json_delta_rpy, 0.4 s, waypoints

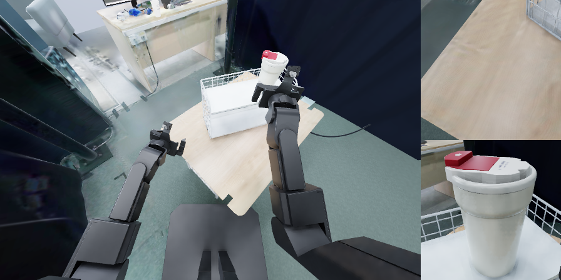R 626 -196 311, 98 -13 -13, -13 -99 -1, 98. L 535 193 112, 82 -19 -54, -32 -94 -16, 100. Base. Camera 220 25 625, 50 0 -87, 1 -100 0

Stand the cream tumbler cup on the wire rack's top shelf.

{"right": {"position": {"x": -2.1, "y": -2.8, "z": -2.7}, "rotation": {"roll": -0.5, "pitch": 0.3, "yaw": -0.1}, "grip": 1.00}, "left": {"position": {"x": 0.2, "y": 0.2, "z": 0.0}, "grip": 0.99}}
